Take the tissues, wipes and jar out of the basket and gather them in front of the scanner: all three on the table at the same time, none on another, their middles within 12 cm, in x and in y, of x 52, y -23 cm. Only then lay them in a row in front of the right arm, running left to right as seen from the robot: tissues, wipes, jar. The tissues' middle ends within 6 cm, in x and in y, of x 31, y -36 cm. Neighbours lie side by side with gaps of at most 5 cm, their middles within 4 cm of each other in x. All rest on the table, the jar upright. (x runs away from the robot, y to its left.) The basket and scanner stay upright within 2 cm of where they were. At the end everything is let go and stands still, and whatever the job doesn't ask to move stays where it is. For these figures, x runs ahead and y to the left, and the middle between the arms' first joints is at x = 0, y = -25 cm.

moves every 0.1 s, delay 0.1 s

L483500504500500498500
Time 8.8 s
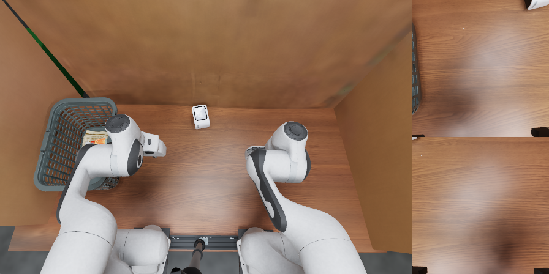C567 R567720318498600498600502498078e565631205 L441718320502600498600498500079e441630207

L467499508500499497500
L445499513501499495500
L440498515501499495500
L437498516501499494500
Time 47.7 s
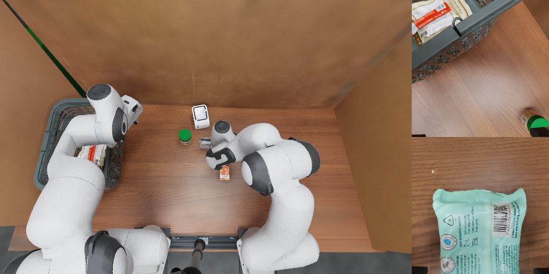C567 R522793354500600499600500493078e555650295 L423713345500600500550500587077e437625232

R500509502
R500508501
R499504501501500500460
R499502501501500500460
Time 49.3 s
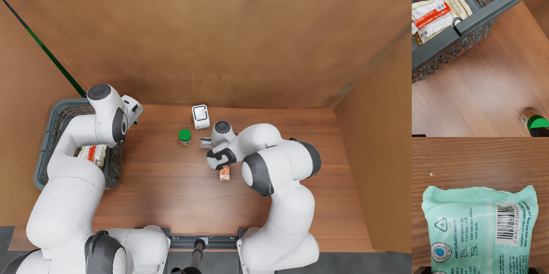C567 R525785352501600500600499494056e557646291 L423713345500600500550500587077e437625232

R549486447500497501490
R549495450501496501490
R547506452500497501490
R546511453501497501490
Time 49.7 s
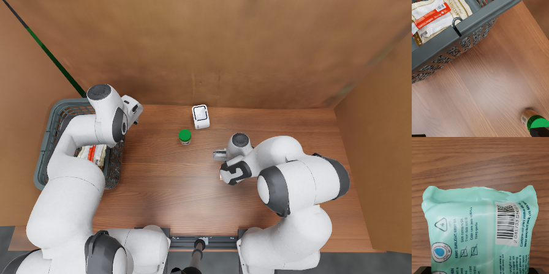C567 R545783331500600499600500498056e563637280 L423713345500600500550500587077e437625232

R532520468
R518525482
R503523495
R501517499
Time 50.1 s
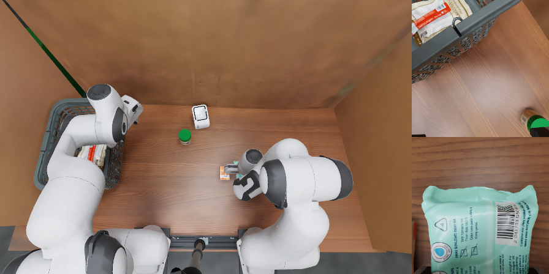C567 R553793321500600500600500500056e564639284 L423713345500600500550500587077e437625232

R501507501
R501505501
R499503501500499500523
R500500500500500500523
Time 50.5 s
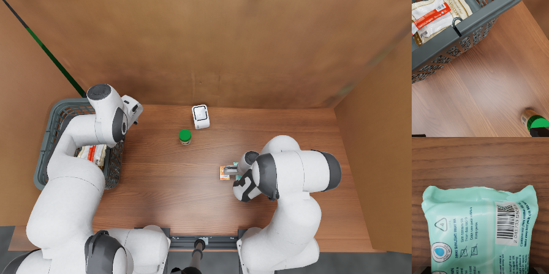C567 R554795321500600500600500500056e562643288 L423713345500600500550500587077e437625232

R501499500500500500522
R501499500500500500505
hold
hold
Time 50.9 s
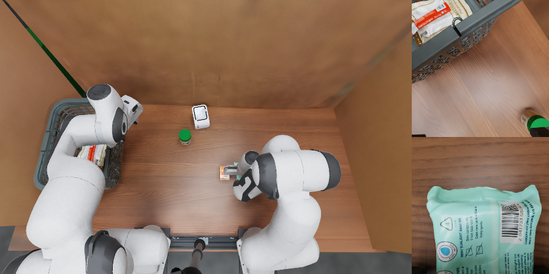C567 R554795321500600500600500500077e562643288 L423713345500600500550500587077e437625232

hold
hold
R500481499
R500463499
R500440500
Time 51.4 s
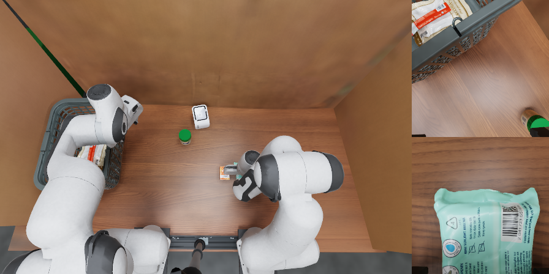C567 R553788321499600500600501500077e563638280 L423713345500600500550500587077e437625232

R499433500
R476443509e481474430
R457450519e474485449
R437472528
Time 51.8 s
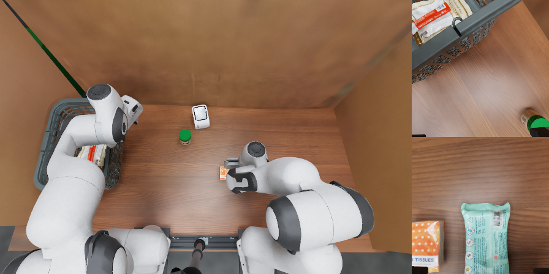C567 R545765326500600501600500501077e563628261 L423713345500600500550500587077e437625232

R442496533
R444508536
R439502535
R437498533
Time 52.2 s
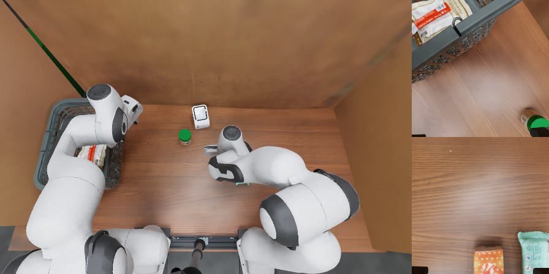C567 R521764340499600500600501501077e559631268 L423713345500600500550500587077e437625232

R439500534
R441503536
R440503536
R440502534
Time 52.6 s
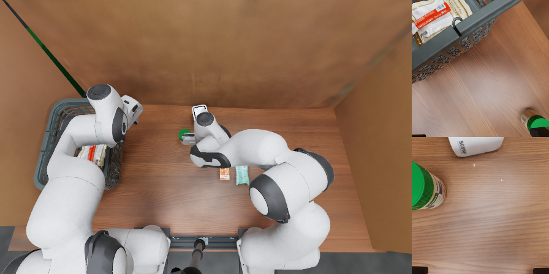C567 R496764354499600500600501501077e554640283 L423713345500600500550500587077e437625232

R442504534
R456510527
R468515520
R487511509
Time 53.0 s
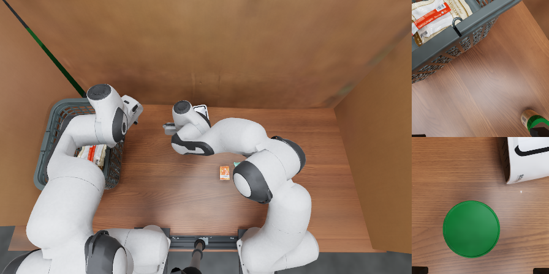C567 R477767365499600500600501501077e547650293 L423713345500600500550500587077e437625232

R496503504
hold
hold
R500502498
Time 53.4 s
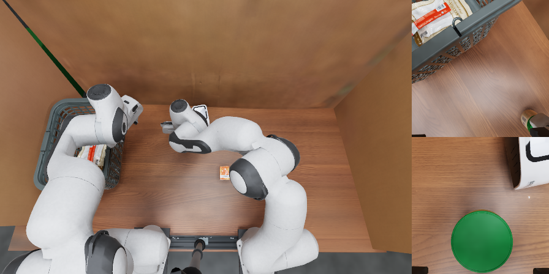C567 R477767366500600500600500500077e546652295 L423713345500600500550500587077e437625232

R499501499
hold
hold
hold
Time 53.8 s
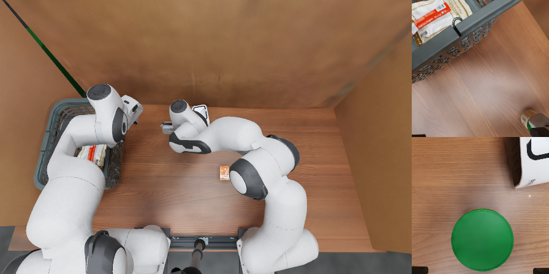C567 R476768366500600500600500500077e545654296 L423713345500600500550500587077e437625232

hold
R500514507
R500527514
R499533512
R499528506
R498514500
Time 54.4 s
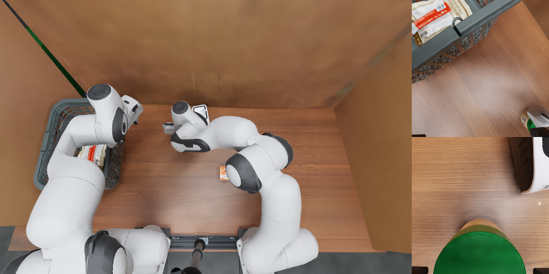C567 R477779370500600500600500500077e544659300 L423713345500600500550500587077e437625232

R499510500
R500508501
R500506501
R500503501500500500460
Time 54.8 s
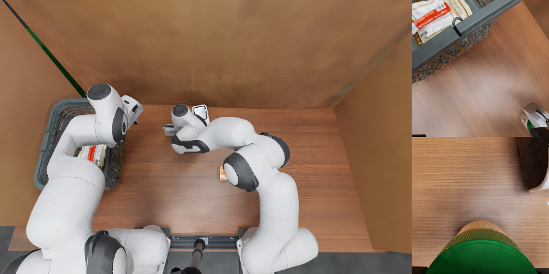C567 R477782370500600500600500500077e542662301 L423713345500600500550500587077e437625232

R499500500500500500460
R500500500500500499460
R500500500500500499460
R500500500500500500460
